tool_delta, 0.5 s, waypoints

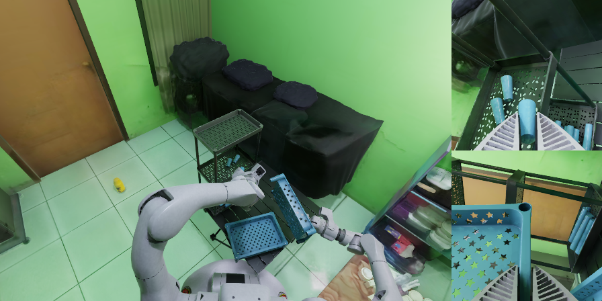R 321 1001 570, -90 -8 43, 1 98 19, 13. L 95 869 700, -1 61 79, 68 59 -44, 17. Camera 1187, 2 72 70, 100 -2 0

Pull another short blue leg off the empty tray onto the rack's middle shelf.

R500500500500501500487 L512487529500500500487
